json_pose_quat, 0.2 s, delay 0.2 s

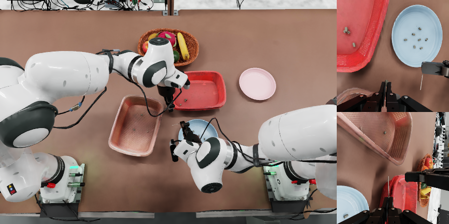R 190 -43 137, 79 22 -58, 56 15 82, 4. L 266 13 137, -35 -12 -93, -89 -26 37, 5. Camera -89 23 1049, 35 0 -94, -1 -100 0
{"right": {"position": [0.190, -0.043, 0.137], "rotation": [0.279, 0.539, 0.705, 0.367], "gripper": 0.004}, "left": {"position": [0.266, 0.013, 0.137], "rotation": [0.157, 0.786, -0.588, -0.106], "gripper": 0.005}}

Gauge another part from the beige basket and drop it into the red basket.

{"right": {"position": [0.190, -0.045, 0.136], "rotation": [0.280, 0.538, 0.706, 0.365], "gripper": 0.000}, "left": {"position": [0.322, -0.031, 0.126], "rotation": [0.107, 0.789, -0.599, -0.082], "gripper": 0.000}}
